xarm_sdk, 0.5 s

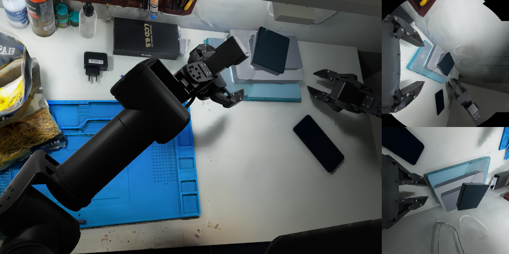R 518 -414 73, 59 19 -78, 79 -29 53, 35. L 499 -132 122, 43 -71 -56, -86 -51 0, 108. Camera 147 206 863, 26 -29 -92, -5 -96 29
right.set_servo_cartesian([517.6, -414.3, 72.6, 145.7, -18.8, 82.4])
right.set_gripper_position(276)
left.set_servo_cartesian([499.4, -132.3, 121.9, 180.0, -56.2, -59.1])
left.set_gripper_position(849)

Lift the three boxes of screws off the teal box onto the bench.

right.set_servo_cartesian([517.7, -382.0, 81.6, 167.4, -40.1, 58.8])
right.set_gripper_position(713)
left.set_servo_cartesian([526.2, -153.4, 88.7, 179.7, -54.9, -59.8])
left.set_gripper_position(774)
